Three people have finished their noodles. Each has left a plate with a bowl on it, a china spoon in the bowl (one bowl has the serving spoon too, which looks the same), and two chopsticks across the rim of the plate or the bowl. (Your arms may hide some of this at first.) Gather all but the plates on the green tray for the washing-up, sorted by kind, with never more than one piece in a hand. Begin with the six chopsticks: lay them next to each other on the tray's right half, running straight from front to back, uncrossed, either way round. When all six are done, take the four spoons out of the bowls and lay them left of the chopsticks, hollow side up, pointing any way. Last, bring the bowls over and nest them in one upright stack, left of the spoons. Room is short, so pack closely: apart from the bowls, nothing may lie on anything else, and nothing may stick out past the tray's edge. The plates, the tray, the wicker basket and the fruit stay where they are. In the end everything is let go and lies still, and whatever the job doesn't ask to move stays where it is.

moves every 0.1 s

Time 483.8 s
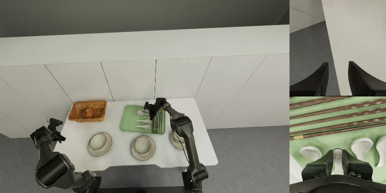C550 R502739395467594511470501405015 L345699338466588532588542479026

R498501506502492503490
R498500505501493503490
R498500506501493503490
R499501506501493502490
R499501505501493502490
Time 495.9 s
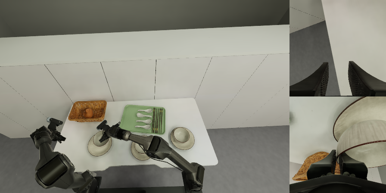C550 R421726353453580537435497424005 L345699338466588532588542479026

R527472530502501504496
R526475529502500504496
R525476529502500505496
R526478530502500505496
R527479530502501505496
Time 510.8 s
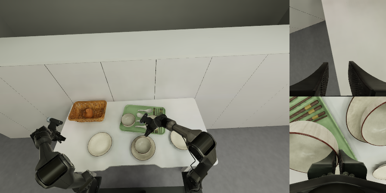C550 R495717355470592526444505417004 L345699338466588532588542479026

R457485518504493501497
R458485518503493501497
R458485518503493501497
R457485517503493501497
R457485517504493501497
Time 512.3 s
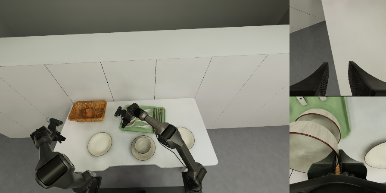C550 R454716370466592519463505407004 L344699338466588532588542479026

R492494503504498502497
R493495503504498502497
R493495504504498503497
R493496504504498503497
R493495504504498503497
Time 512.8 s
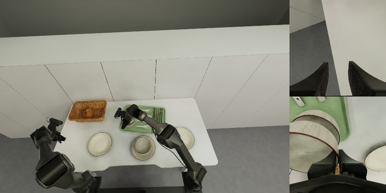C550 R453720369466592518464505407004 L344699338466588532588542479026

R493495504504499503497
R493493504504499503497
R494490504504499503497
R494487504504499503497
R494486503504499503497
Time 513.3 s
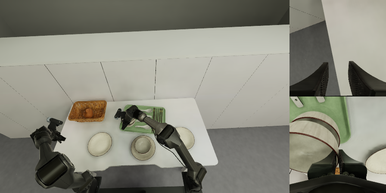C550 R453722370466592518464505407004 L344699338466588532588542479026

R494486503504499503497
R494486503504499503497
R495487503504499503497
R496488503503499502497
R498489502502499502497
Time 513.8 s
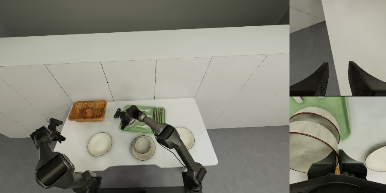C550 R451721370464591520465506407004 L344699338466588532588542479026

R499492502
R500495501
R501498501
hold
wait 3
R500510500
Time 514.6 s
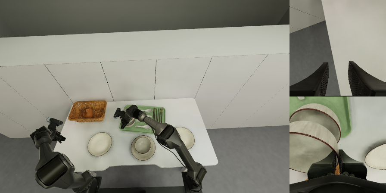C550 R451719370463591521465507406004 L344699338466588532588542479026

R499521500499500499497
R499526501
R500530501498500498497
R501529500497500498497
R501525499497501498497
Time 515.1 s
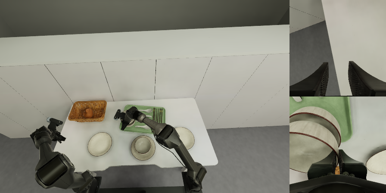C550 R451725371464591520466508406004 L344699338466588532588542479026

R502518499
R501513500
R501511500
R501511500
R501510500
R501510500
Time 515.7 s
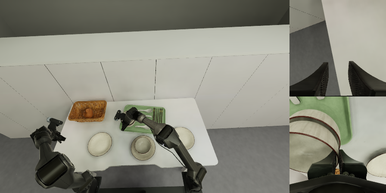C550 R451727371465591520466507406004 L344699338466588532588542479026

R501508500
R501505500
R501503500500500500515
R501502500500500500515
R501502500500500500511
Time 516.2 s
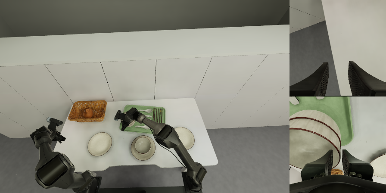C550 R450728371464591521465507407017 L344699338466588532588542479026

R502503498
R503503497
R502502497
R502491497
R501480496499499499500
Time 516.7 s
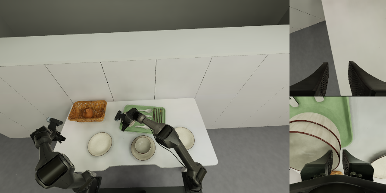C550 R451728371465592520465507407017 L344699338466588532588542479026

R501467495
R500458494
R511463488499499501500
R523472483498498503500
R530485477498496503500
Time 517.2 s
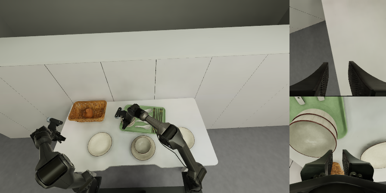C550 R456715366463592517467504406017 L344699338466588532588542479026

R533493477498496504500
R533498477499496504500
R533500477499496505500
R533502477500495505500
R532504478500495505500
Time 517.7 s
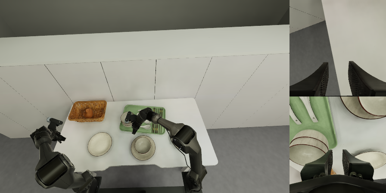C550 R471714356458590512473500404017 L344699338466588532588542479026

R532507478500496505517
R531510478500496505517
R520507486500497504509
R517509488500497504500
R515511489500497503500
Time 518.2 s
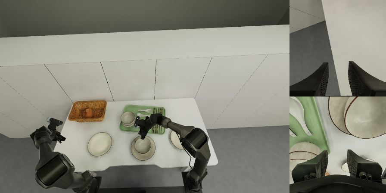C550 R482718348452588508477497403034 L344699338466588532588542479026

R516512489500497503500
R511509492
R507508495
R505509496500499502500
R505510496
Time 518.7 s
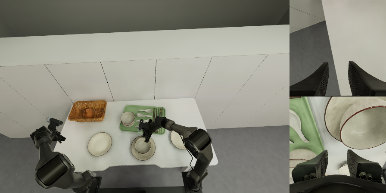C550 R487722345450586507480496402034 L344699338466588532588542479026

R505510496
R504509497500499501500
R503508497
R503508497500498501500
R504509497
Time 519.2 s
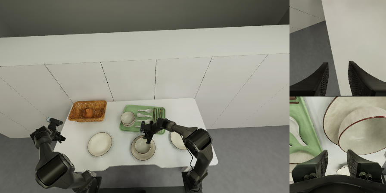C550 R488725344448585507481496402034 L344699338466588532588542479026

R503507498
R501505498
R500504498
R500504498
R500504498
R500503498
R500503499
R500503499
R500503499
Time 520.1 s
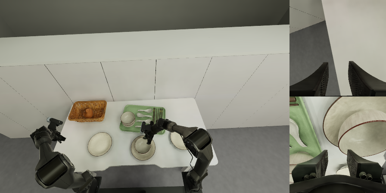C550 R489726344448585506482496402034 L344699338466588532588542479026

R500502499
hold
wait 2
R500512498499500501500
R499524498
R500526499
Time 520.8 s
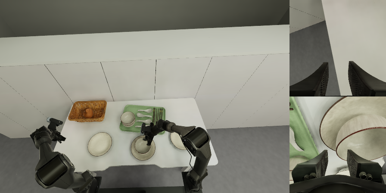C550 R489731342448585504482494402034 L344699338466588532588542479026

R500521501
R500510502
R501504502
hold
hold
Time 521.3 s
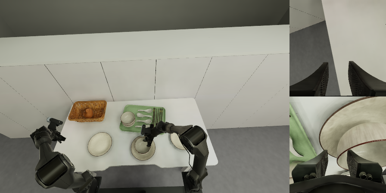C550 R489735343447585505482495402034 L344699338466588532588542479026

hold
hold
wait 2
R500500501500500500466
R500500501500500500466
R500499500500500500480
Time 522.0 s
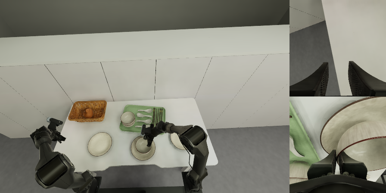C550 R489735343447585506481495402004 L344699338466588532588542479026

R500500500
hold
hold
R499490500
R499480500500501501497
R497469504500508501496
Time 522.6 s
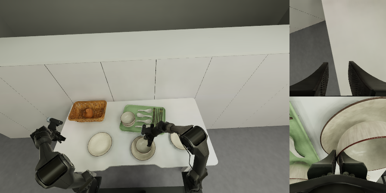C550 R490734343449586506480495402004 L344699338466588532588542479026

R494459508501514502496
R490455516501520503496
R487455520502522503496
R486457525502523502497
R485459528502524503497
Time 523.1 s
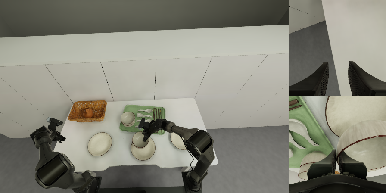C550 R487721349452586518455494411004 L344699338466588532588542479026

R485460531503524503497
R484461531503524504497
R483463532502524503497
R483467532502524503497
R484471532501524503497
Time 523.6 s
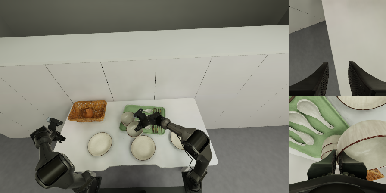C550 R481710361460585534428495430004 L344699338466588532588542479026

R484473532502524503497
R483473533502524503497
R482473534502524503497
R483474535502524503497
R483475535502523503497
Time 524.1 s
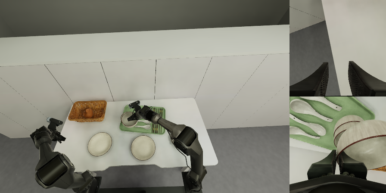C550 R475704375474586545409495458004 L344699338466588532588542479026

R483477535503523503497
R483479535503523503497
R487492526503518502497
R492502516503511502497
R495507508503506502497
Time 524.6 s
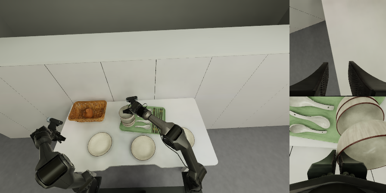C550 R471706385487586549402496482004 L344699338466588532588542479026

R494505505503502502497
R493501504504501503497
R493498504505500503497
R493497504505500504497
R493496504505499503497
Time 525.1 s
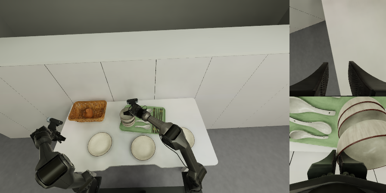C550 R471712385488586549401496484004 L344699338466588532588542479026

R493495504504499503497
R493495504504499503497
R493494504504499503497
R493492504504499503497
R494489504505500503497
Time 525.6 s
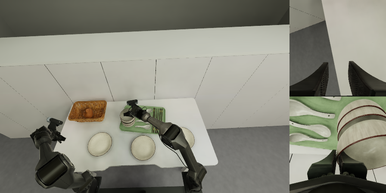C550 R471715385488587549401496483004 L344699338466588532588542479026

R494488504505500503497
R494487504504500503497
R493485504504499504497
R494486503504499503497
R495488503503499503497
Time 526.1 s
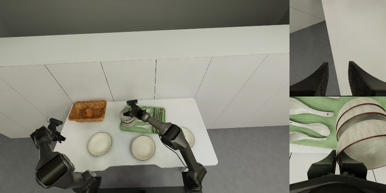C550 R470715386487585550402495483004 L344699338466588532588542479026

R497489501502500502497
R499492501
R500495501
hold
hold
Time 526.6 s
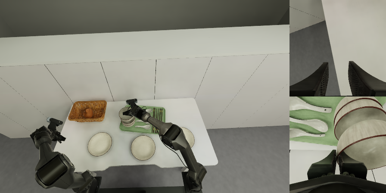C550 R469712386486584552402494483004 L344699338466588532588542479026

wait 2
R501511501
R501521503497500499497
R501527503497500499497
R501532503496500499497
R501529502496500499497
R502524501496500499497
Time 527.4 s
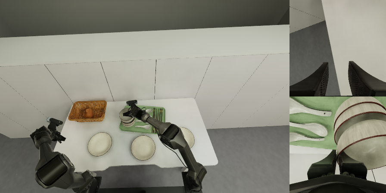C550 R469718387486585551402494483004 L344699338466588532588542479026

R502518499496500499497
R501514499497500499497
R501512499
R501511499
R501510499
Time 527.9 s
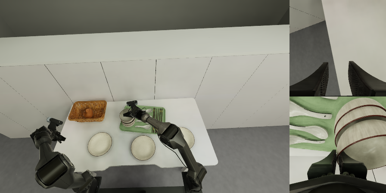C550 R469720387486586550402494483004 L344699338466588532588542479026

R501510499
R501509499
R501506500
R500503499499500500515
R500502499500500500515
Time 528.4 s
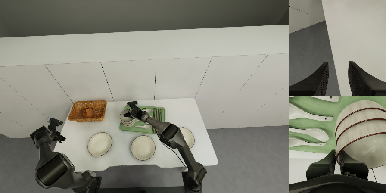C550 R469721387486586549402494483012 L344699338466588532588542479026

R500501499500500500511
R501502499
R502503498
R502502498
R504494498
R505486497
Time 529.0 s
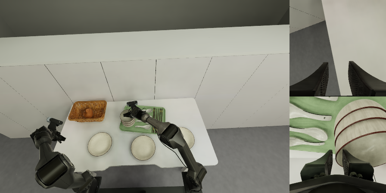C550 R469721387486586549402494483017 L344699338466588532588542479026

R505473498
R504462499
R508460493
R513464486499500501500
R519475477498499501500
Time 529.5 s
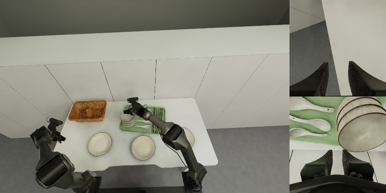C550 R472708385486586549402493484017 L344699338466588532588542479026

R522485471497499501500
R524493469497499501500
R523494470
R522495470499499503500
R522496470499499503500
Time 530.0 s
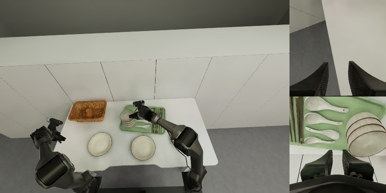C550 R483704372485588545402492482017 L344699338466588532588542479026

R513497480
R511498482499500503540
R511499482499500503540
R512500480499500503528
R507500487500500502508
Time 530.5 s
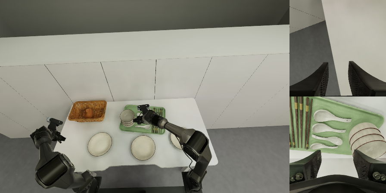C550 R489704364483588544402490482059 L344699338466588532588542479026

R505501490
R505501491500500502500
R506501491
R505501492
R504501492
